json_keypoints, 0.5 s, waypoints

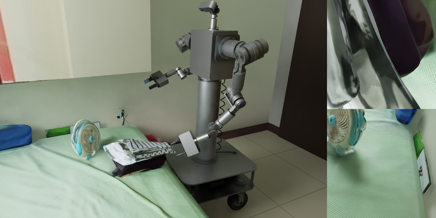R 316 -406 440, 93 1 -37, 13 -95 30, 82. L 282 90 112, 71 -48 -51, -25 51 -82, 82. Camera 855 1408 923, -33 -88 -34, -94 35 0
{"right": {"points": [204.1, -408.1, 484.6, 308.9, -358.2, 425.4, 322.4, -454.6, 455.6]}, "left": {"points": [196.3, 147.0, 172.7, 269.4, 115.5, 69.5, 294.6, 63.6, 153.7]}}

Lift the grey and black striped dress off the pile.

{"right": {"points": [204.1, -408.4, 484.7, 309.0, -358.5, 425.4, 322.4, -455.0, 455.6]}, "left": {"points": [207.8, 137.2, 166.5, 282.7, 106.0, 64.5, 308.5, 56.1, 149.6]}}
